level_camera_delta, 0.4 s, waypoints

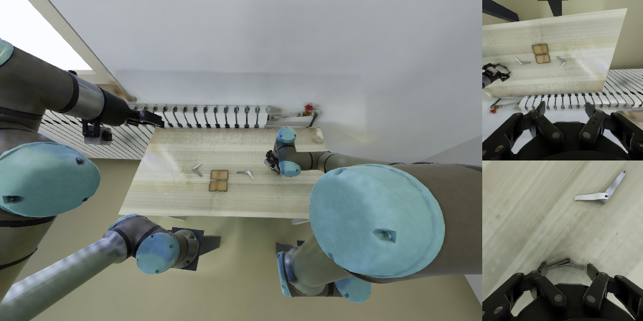R 172 762 362, 0 100 1, -58 -1 81, 87. L -316 335 327, 7 88 47, -99 1 12, 88. Camera 770, -3 88 48, 100 4 0

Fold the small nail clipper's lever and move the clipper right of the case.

R500503499500500500499
